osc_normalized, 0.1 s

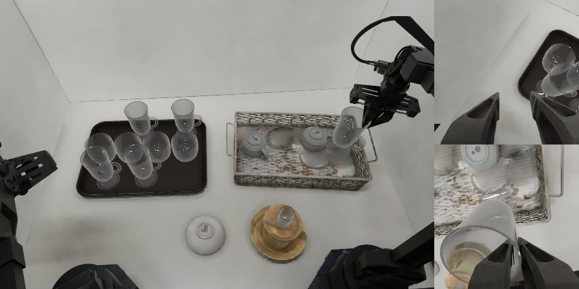R 350 -383 247, 1 8 -100, -32 -95 -7, 3. L 232 424 292, 61 36 -71, 51 -86 0, 30. Camera -105 34 832, 58 -4 -81, -7 -100 0

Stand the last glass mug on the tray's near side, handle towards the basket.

[0.013, 0.177, -0.004, 0.002, 0.001, 0.106, 1.00, 0.000, 0.000, 0.000, 0.000, 0.000, 0.000, 0.08]
